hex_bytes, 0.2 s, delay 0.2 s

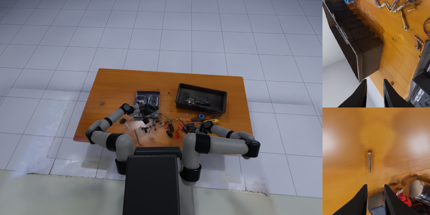R 228 1208 415, 0 100 1, -92 -1 38, 18. L -74 1126 602, 84 50 23, -52 85 5, 18. Camera 1261, -2 87 48, 100 2 0

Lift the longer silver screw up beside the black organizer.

8077F0820800800800C917FE7F181E815816828CCA
